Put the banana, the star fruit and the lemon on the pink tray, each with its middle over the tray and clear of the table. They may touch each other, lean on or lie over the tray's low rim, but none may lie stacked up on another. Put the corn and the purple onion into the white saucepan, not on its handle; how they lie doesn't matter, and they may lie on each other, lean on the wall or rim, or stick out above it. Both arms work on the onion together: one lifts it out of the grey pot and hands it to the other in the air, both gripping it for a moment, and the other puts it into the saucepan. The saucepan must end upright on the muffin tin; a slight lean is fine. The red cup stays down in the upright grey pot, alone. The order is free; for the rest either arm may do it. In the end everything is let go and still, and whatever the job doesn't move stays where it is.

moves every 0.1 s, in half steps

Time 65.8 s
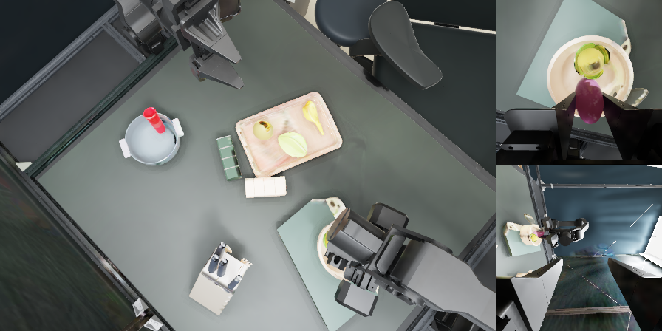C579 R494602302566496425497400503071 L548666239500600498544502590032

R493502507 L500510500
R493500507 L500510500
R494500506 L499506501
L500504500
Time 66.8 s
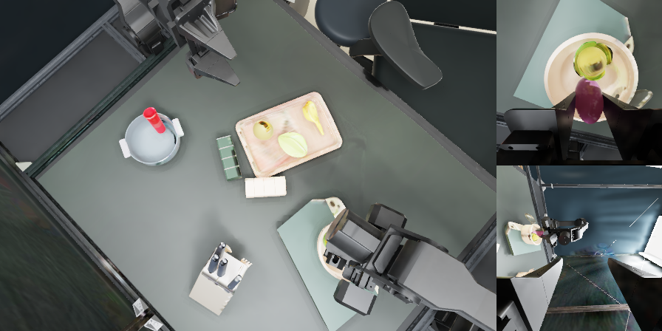C579 R493602303566496425497400503071 L548668239501600498544502590041

L500500500500500500519
hold
hold
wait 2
L500488500
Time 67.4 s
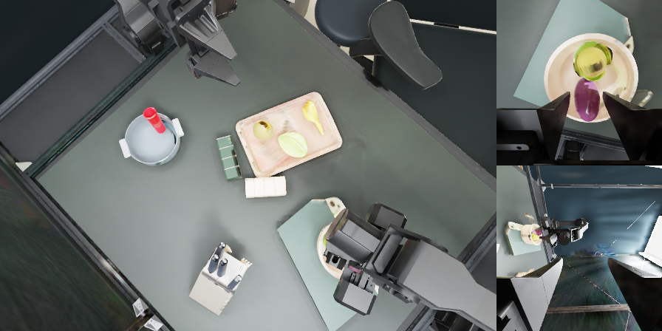C579 R493602303566496425497400503071 L548668239501600498544502590051

L500476500
L500468500
L500470500
L500470500
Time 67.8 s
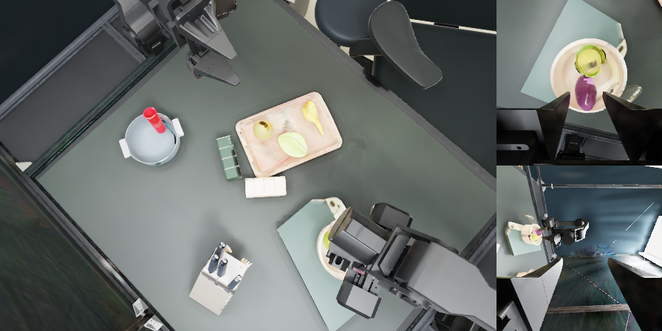C579 R493602304566496425497400503071 L548662239501600498544502590051

L500472500
L500472500
L500470500
L500468500
